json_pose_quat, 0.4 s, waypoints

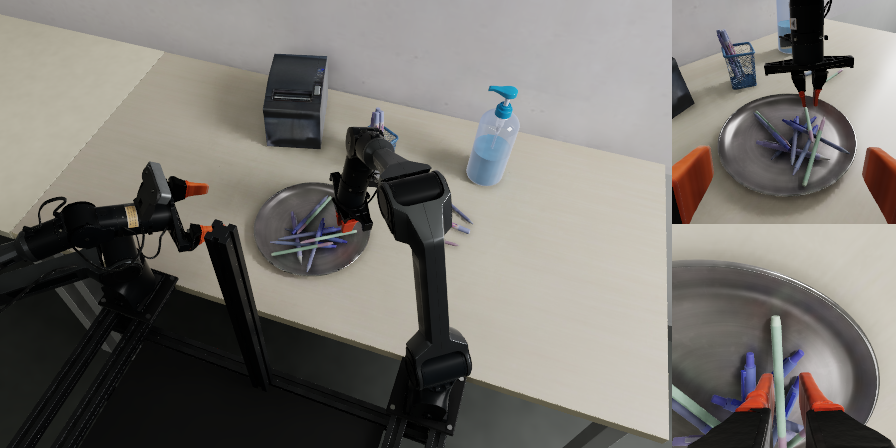R 284 -41 53, -19 8 -98, -70 -71 8, 18. L 127 177 193, 68 -66 -31, -70 -71 -3, 98. Camera -398 -278 1019, 56 21 -80, 36 -93 0
{"right": {"position": [0.284, -0.041, 0.053], "rotation": [0.001, -0.919, 0.380, 0.102], "gripper": 0.018}, "left": {"position": [0.127, 0.177, 0.193], "rotation": [0.209, 0.746, -0.316, 0.547], "gripper": 0.098}}

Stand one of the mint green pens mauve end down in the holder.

{"right": {"position": [0.294, -0.045, 0.017], "rotation": [0.001, -0.922, 0.376, 0.095], "gripper": 0.017}, "left": {"gripper": 0.100}}
